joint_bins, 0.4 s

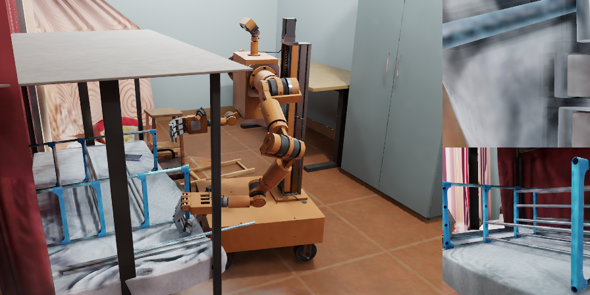R joints 54 -69 -85 -94 19 -27 90, 321 -323 217, -5 99 12, -59 -12 80, 114, tips -131 -31 146, -225 -161 110, -204 -194 105, -174 -219 94. L joints -87 -27 -26 91 97 -64 20, 406 504 25, -11 -21 -97, 76 61 -22, 35, tips -135 61 127, -131 103 125, -106 129 124, -86 155 104. Torso joints 358. Base. Camera 585 2128 964, -17 -92 -34, -98 18 0

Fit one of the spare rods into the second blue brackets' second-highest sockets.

128 128 128 128 128 128 128 254 128 128 128 128 128 128 128 128 128 128 128 128 130 129 129 130 128 126 129 72 128 128 128 128 128 128 128 128 128 128 128 128 128 128 128 128
